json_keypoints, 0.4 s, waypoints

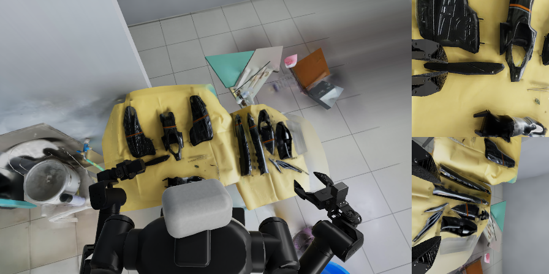R 270 -448 168, 76 31 -57, 36 -93 -2, 92. L 340 290 27, 38 -32 -87, -90 -33 -28, 14. Camera 69 -32 1204, 34 1 -94, 1 -100 0
{"right": {"points": [178.7, -484.8, 237.0, 249.5, -395.5, 169.4, 290.1, -500.2, 166.9]}, "left": {"points": [294.1, 328.6, 131.1, 324.3, 284.9, 22.1, 355.2, 296.1, 31.6]}}

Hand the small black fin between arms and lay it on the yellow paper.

{"left": {"points": [281.3, 324.0, 182.2, 318.4, 282.7, 75.3, 336.4, 289.3, 80.9]}}
